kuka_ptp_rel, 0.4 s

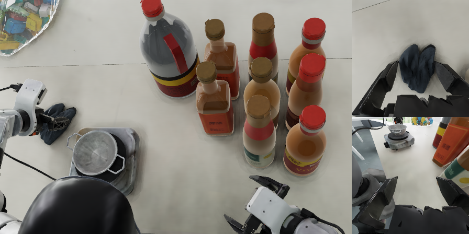R joints 48 -76 -11 -34 42 -13 33, 161 -134 75, 45 78 -44, 88 -48 4, 80. L joints -41 71 -28 26 -45 53 -35, 328 324 19, 46 -13 -88, -26 -97 1, 72. Camera 8 -181 840, 37 23 -90, 13 -97 -19

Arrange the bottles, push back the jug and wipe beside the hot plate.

R: GRIP(80.4)
L: PTP_REL {A1 -0.17, A2 1.31, A3 0.83, A4 -2.15, A5 -0.94, A6 2.15, A7 0.18}
L: GRIP(50.2)
